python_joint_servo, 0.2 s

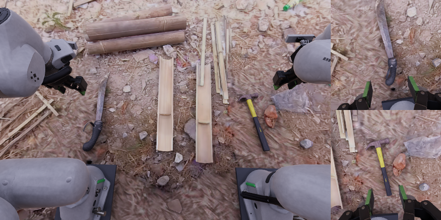R joints 1 -29 -8 -161 -6 134 -6, 354 -394 257, 3 -1 -100, 9 -100 1, 51. L joints 3 -40 3 -168 3 131 8, 314 381 260, 5 0 -100, -6 -100 0, 70. Camera -4 35 867, 38 1 -92, 2 -100 0
right.servo_j([0.016, -0.506, -0.143, -2.803, -0.101, 2.331, -0.112])
right.gripper.move(0.051)
left.servo_j([0.052, -0.696, 0.059, -2.933, 0.047, 2.293, 0.147])
left.gripper.move(0.070)

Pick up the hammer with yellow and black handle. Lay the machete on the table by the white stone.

right.servo_j([0.044, -0.246, -0.142, -2.723, -0.093, 2.372, -0.118])
right.gripper.move(0.052)
left.servo_j([0.036, -0.460, 0.043, -2.917, 0.049, 2.384, 0.124])
